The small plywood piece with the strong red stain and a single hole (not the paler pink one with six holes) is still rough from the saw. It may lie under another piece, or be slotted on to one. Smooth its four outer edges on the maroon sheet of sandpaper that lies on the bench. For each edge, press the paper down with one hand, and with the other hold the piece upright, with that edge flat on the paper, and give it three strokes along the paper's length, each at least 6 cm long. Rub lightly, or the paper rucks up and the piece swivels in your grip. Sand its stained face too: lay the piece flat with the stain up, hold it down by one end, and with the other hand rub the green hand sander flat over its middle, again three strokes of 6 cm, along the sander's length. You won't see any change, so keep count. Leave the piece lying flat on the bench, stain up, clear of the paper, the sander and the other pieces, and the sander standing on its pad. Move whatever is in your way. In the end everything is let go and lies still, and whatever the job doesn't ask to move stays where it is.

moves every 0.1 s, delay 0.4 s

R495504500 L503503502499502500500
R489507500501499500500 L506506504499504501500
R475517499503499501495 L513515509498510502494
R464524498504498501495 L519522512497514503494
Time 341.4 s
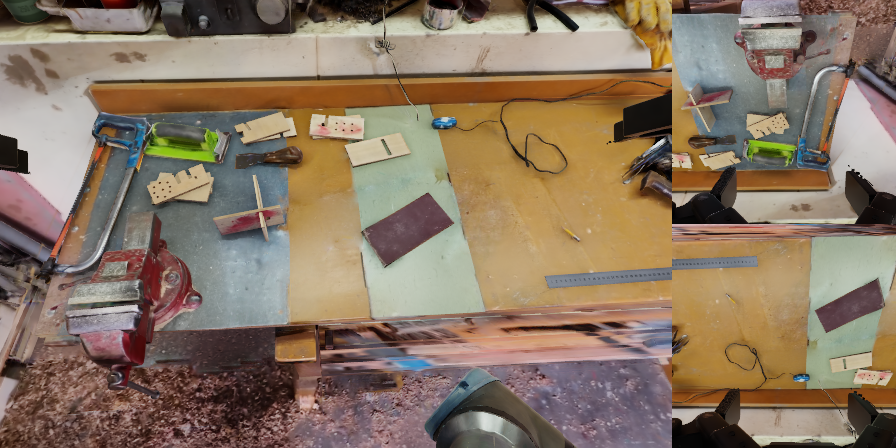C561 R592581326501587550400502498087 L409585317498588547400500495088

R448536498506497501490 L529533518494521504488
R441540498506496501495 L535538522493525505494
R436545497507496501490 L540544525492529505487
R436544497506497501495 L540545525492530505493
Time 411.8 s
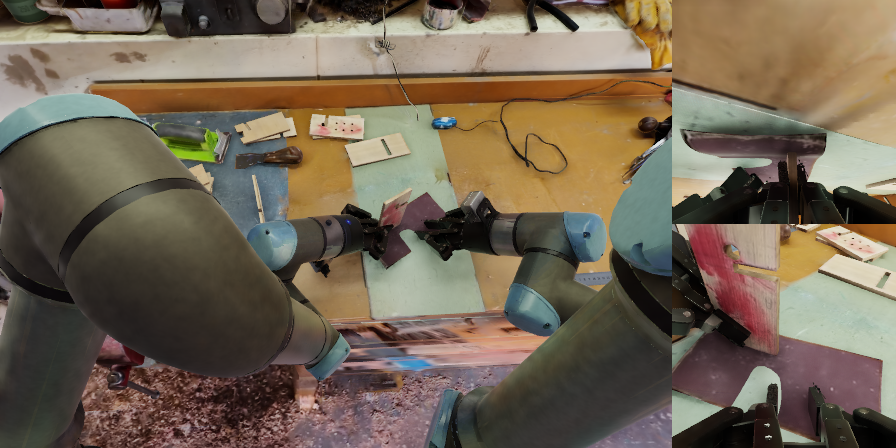C561 R553683350443570543560500580028 L534679351569558544446500584007

L512505508
L495504496
L490502493
L485501490
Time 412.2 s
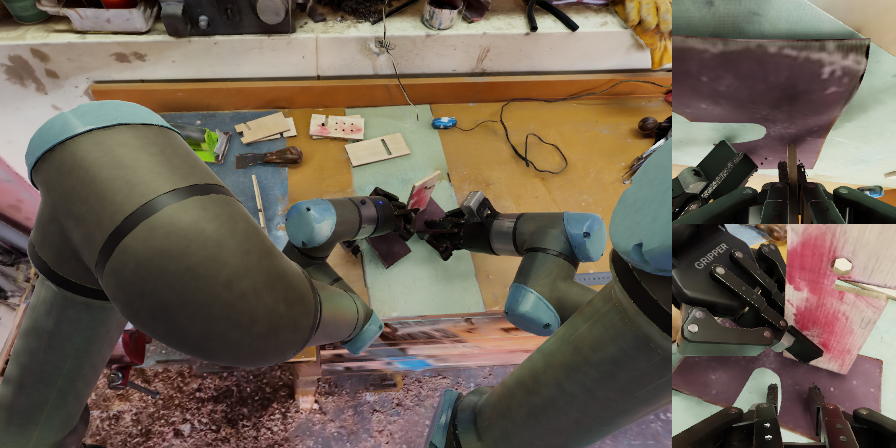C561 R553683350443570543560500580028 L550678362569557544446500584007

L484501491
L484501491
L484501491
L484501490
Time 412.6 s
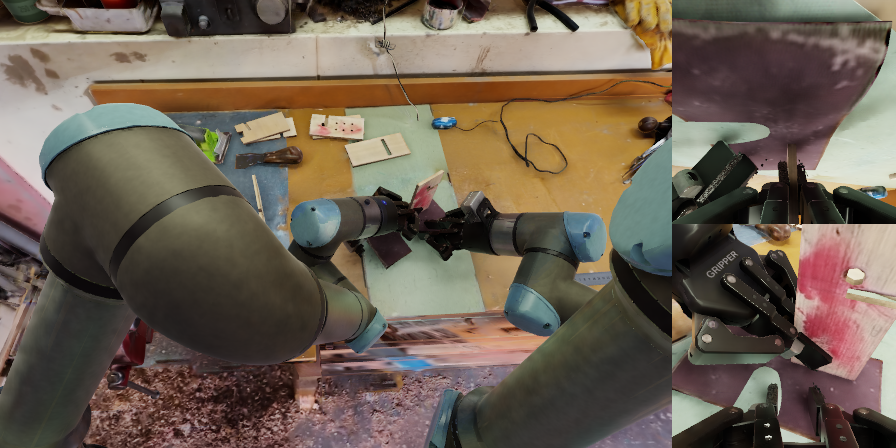C561 R553683350443570543560500580028 L549679361569557544446500584007

L484501490
L484501491
L484501491
L484501491
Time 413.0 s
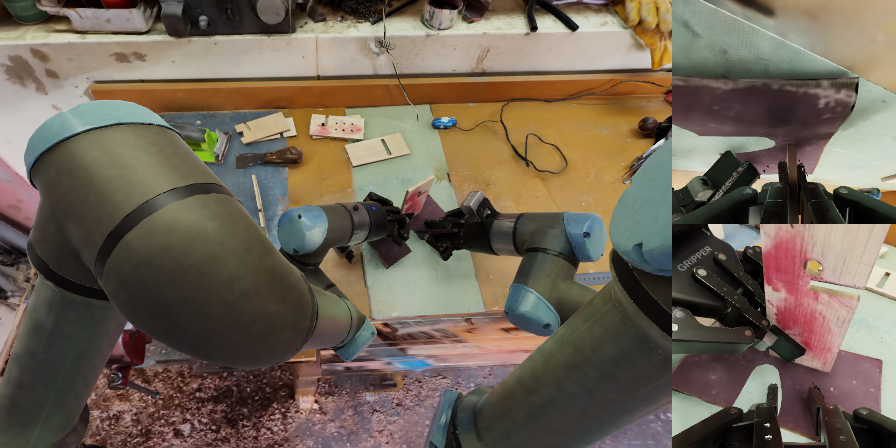C561 R553683350443570543560500580028 L544679358569557544446500584007

L484501490
L484501490
L484501490
L489497494
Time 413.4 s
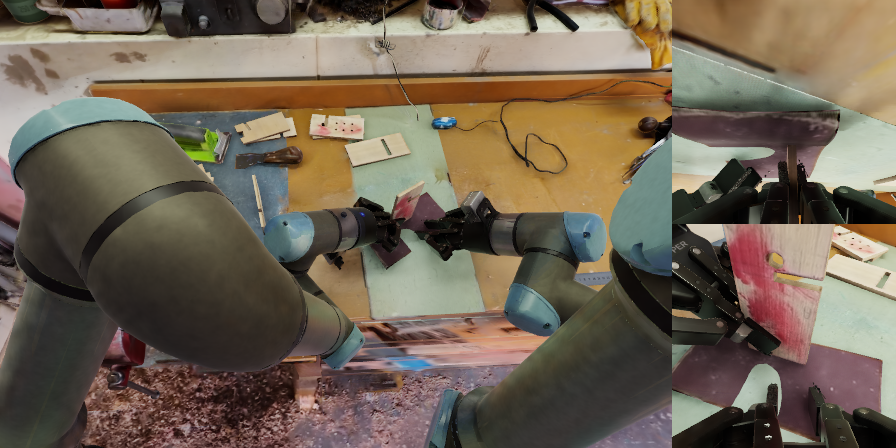C561 R553683350443570543560500580028 L539679355569557544446500584007

L494493498
L498493500
L499494500
L499497500
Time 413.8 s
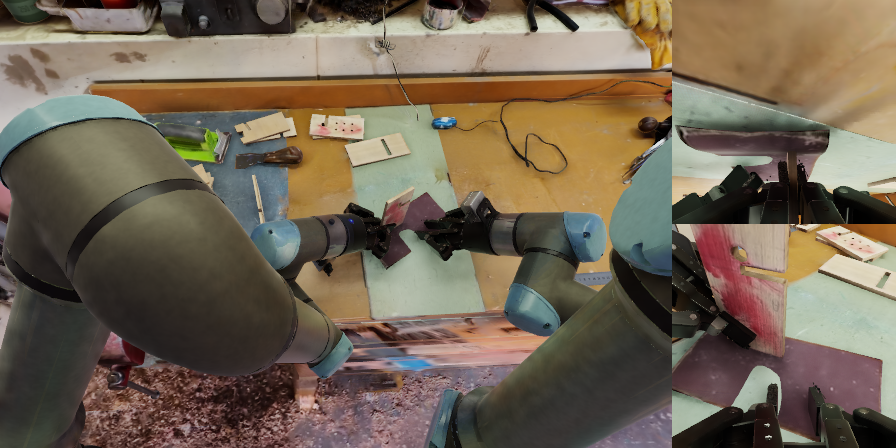C561 R553683350443570543560500580028 L534679351569557544446500584007

L500497501
L500497501
hold
hold
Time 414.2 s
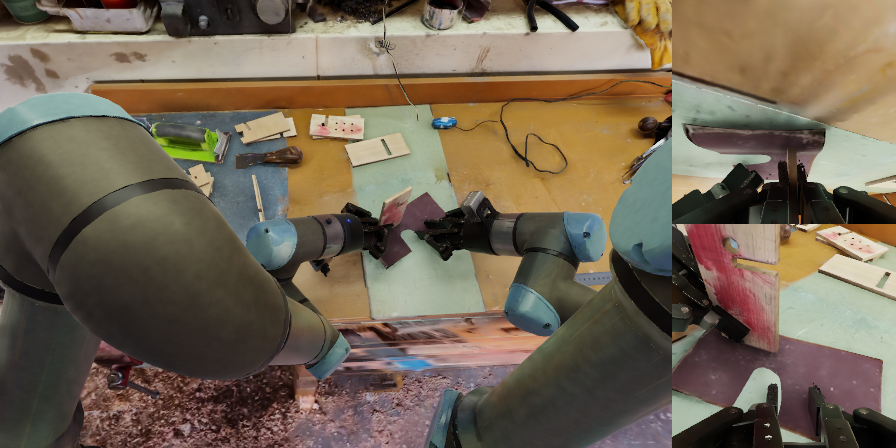C561 R553683350443570543560500580028 L533678351569558544446501584007

hold
hold
hold
L500494500
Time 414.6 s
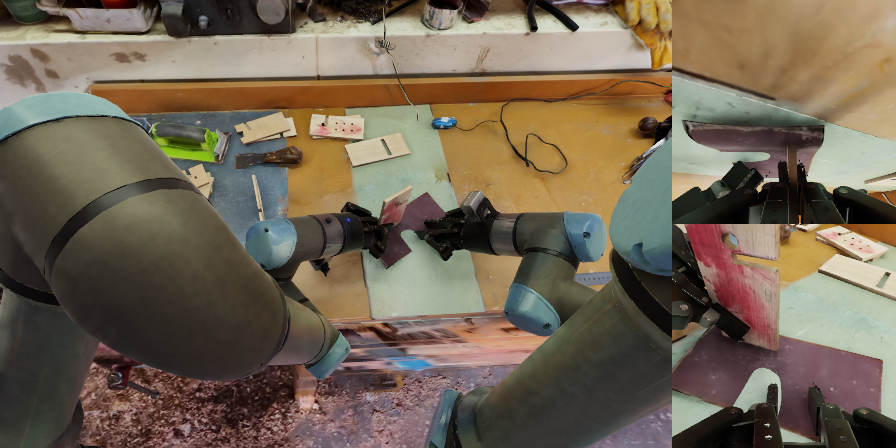C561 R553683350443570543560500580028 L533677351569557544446500584007

L500488500
R501496498 L493477500494503504493
R503491497 L486472500488506507493
R501477497502497496500 L476471501479511512493
R500480499503497496500 L482483500484509509493
R496472500506494493500 L478486501481511511493
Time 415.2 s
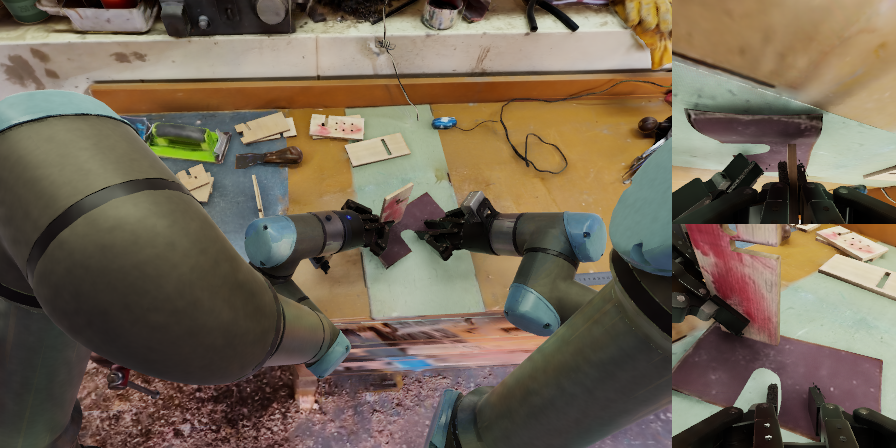C561 R553683350443570543560500580028 L533674351569558543446501584007

R498484500503497496500 L486493499487507507493
R487474504510489488511 L478486502481511511493
R489486504507491491511 L485493499486507508493
R479476507514484483510 L477486502480511512493
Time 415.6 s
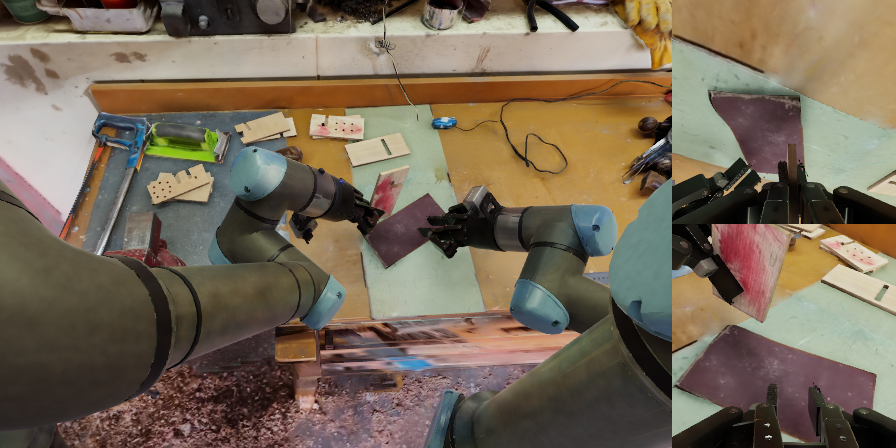C561 R553677349444571542557496582028 L526667351564573522455513588007

R489486504508491490500 L484492499486507508493
R478475507514485483509 L477486502480511511493
R488485504508491491509 L484493499486508508493
R478475507514484483508 L477487502479512512493
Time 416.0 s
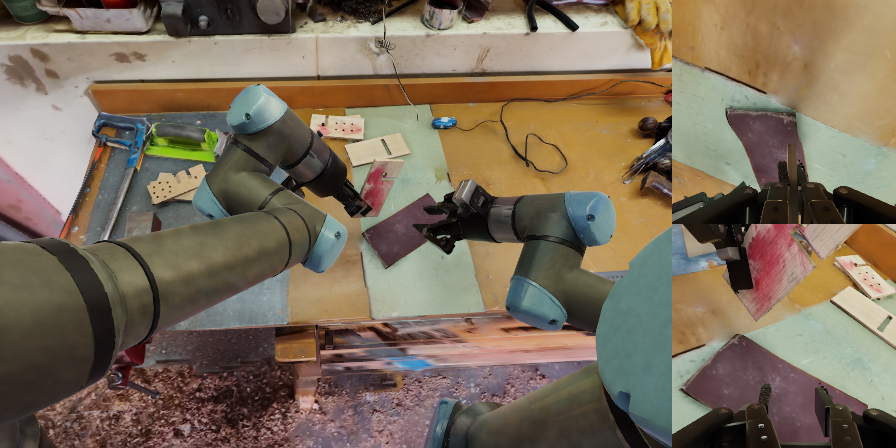C561 R550670350448574543547482587039 L520663351556583499463526589007

R489486504508491490500 L484495498486508508493
R478475507514485483509 L475487502479511512493
R476472508516483481509 L470487499475513515493
R465461511522475473517 L467482503471516517493
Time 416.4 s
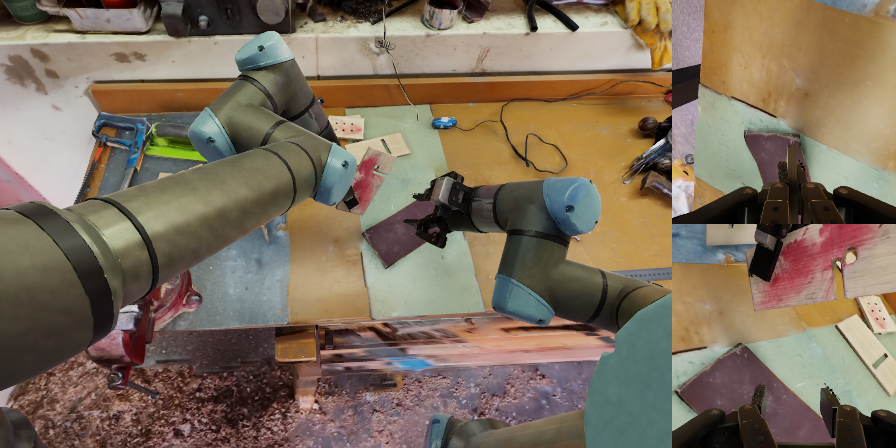C561 R544664352454576545529465589047 L513659351544586475469541586007

R466462511522475473509 L471487500474514515493
R466463510521476474516 L480493500483509509493
R467463510521476474508 L486496501488506506493
R471467508518480477512 L494500500495503503493
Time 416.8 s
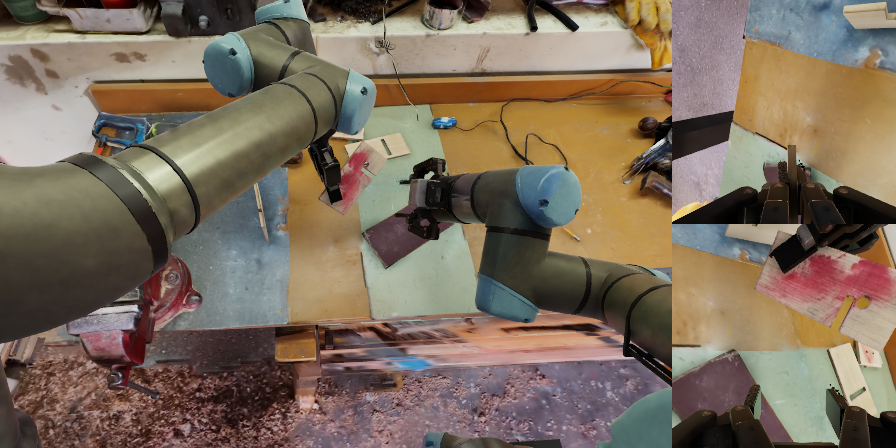C561 R536655354462577550502446584057 L504654351524581446473559576007

R475471507516482481505 L498501501498501502493
R483480505510488488507 L500503499
R489486504507492492500
R495493502503497496500
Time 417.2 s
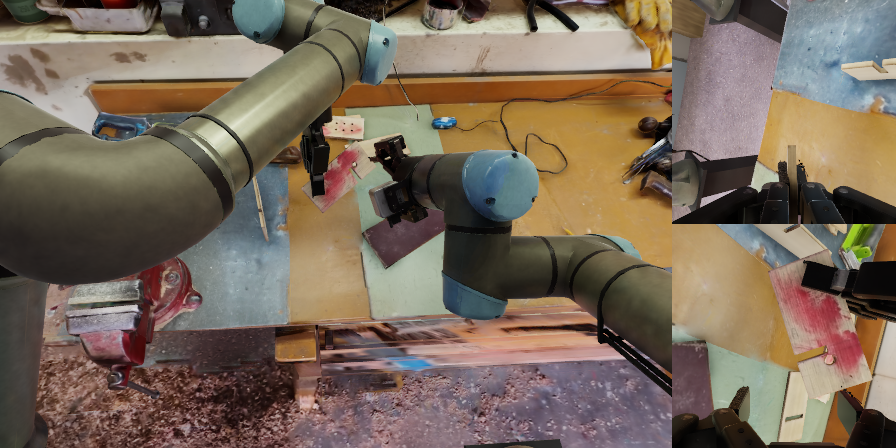C561 R524643357471575560459434562074 L497650352508569429474571566007

R497497501
R499498501
hold
R499498500
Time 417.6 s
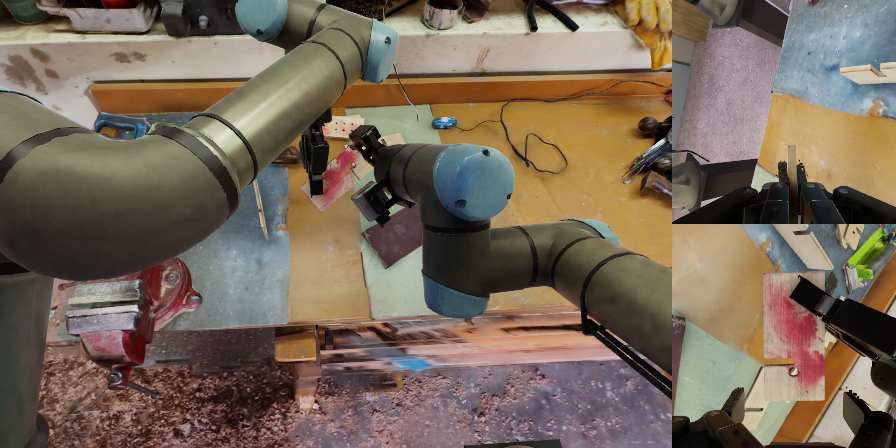C561 R519637359473572564440435547081 L496651352507569428473571565007

R499498500
hold
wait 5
R499504504
R497509507
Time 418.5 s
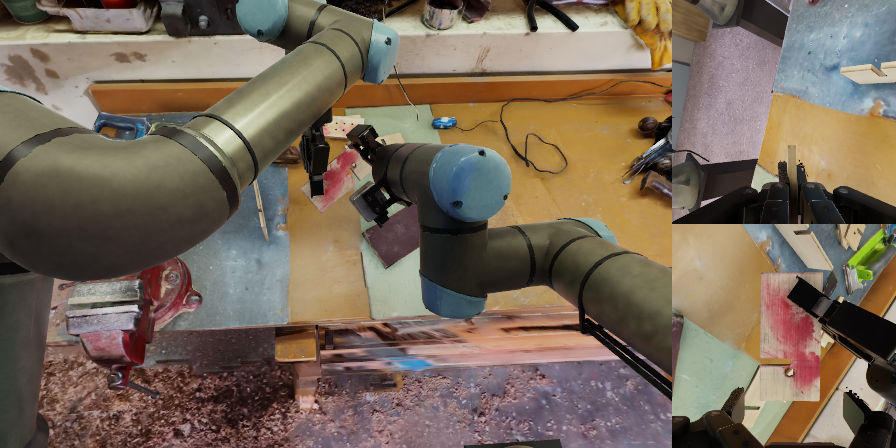C561 R518636359473571565439435546081 L496651352507569428473571565007

R494519515
R491525519
R492523519
R495517513
R498508506500500500460
R499505502500500500460
